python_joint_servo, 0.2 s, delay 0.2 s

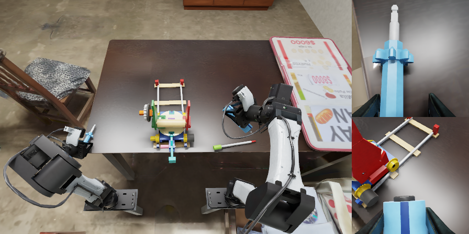R joints -19 69 65 -58 -45 -52, 288 -228 245, 55 55 -62, 70 -71 0, 36. L joints 54 92 37 -21 40 63, 245 404 23, 63 -23 -74, -27 -96 7, 44. Camera -98 -2 843, 51 -2 -86, -2 -100 2
right.servo_j([-0.336, 1.197, 1.138, -1.016, -0.778, -0.915])
right.gripper.move(0.036)
left.servo_j([0.946, 1.611, 0.643, -0.359, 0.698, 1.105])
left.gripper.move(0.044)

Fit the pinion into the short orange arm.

right.gripper.move(0.000)
left.servo_j([0.941, 1.628, 0.640, -0.298, 0.695, 1.104])
